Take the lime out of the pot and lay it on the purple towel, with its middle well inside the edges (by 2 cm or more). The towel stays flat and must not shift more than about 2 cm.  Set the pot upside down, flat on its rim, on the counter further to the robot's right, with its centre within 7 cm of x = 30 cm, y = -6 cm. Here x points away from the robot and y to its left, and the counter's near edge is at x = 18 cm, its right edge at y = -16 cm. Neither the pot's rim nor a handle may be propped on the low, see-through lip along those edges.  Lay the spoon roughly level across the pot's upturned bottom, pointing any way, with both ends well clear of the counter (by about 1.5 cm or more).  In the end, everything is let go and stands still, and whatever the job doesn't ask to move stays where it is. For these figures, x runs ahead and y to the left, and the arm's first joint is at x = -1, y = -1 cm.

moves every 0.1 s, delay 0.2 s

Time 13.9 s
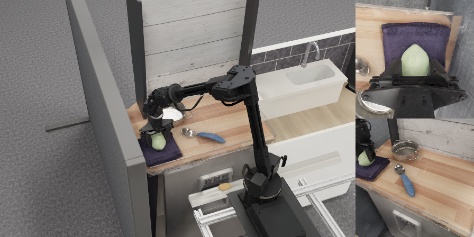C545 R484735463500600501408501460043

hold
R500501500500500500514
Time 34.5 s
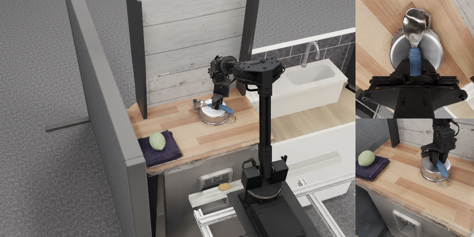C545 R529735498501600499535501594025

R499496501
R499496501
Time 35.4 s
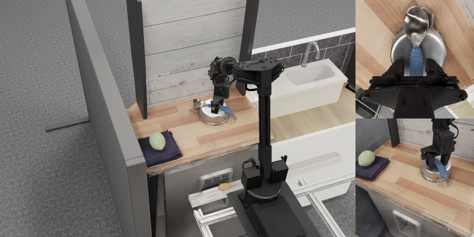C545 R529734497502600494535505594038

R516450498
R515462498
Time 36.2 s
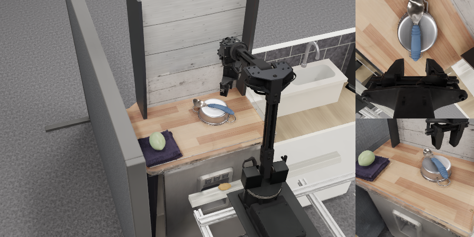C545 R534716496501600496535503594038

R500497500
R500497500
R501498500
hold
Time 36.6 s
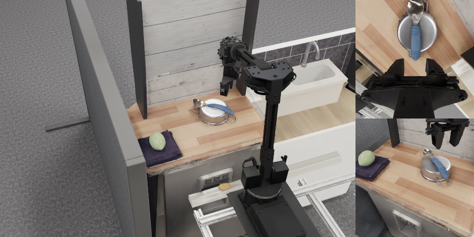C545 R534716496501600497535503594038

hold
hold
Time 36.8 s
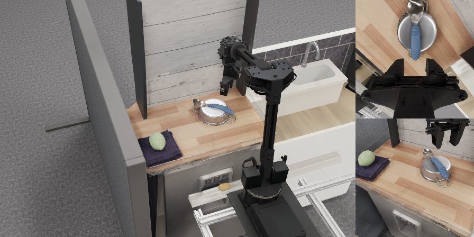C545 R534716496501600497535503594038

hold
hold
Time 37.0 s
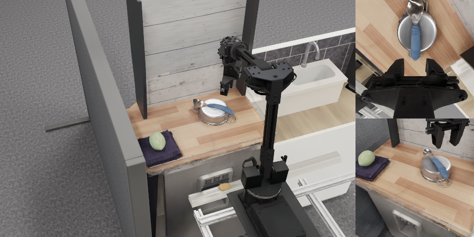C545 R534716496501600497535503594038

hold
hold
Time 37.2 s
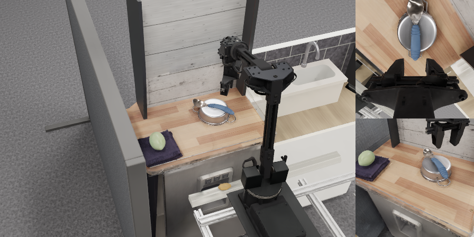C545 R534716496501600497535503594038

hold
hold
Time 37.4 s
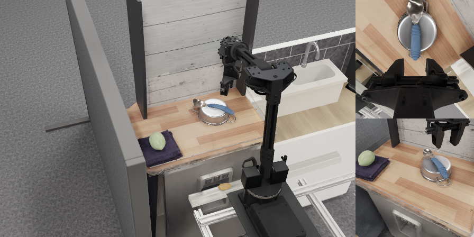C545 R534716496501600497535503594038

hold
hold
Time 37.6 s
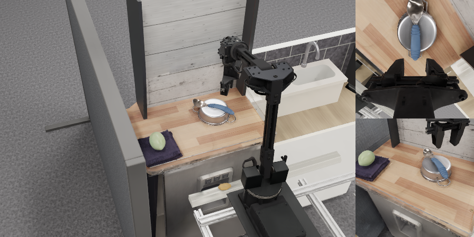C545 R534716496501600497535503594038

hold
hold
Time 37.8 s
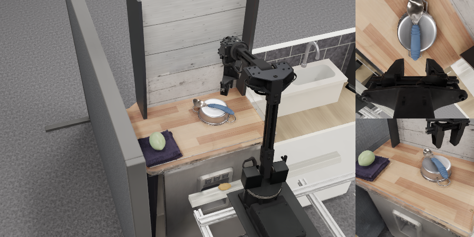C545 R534716496501600497535503594038

done
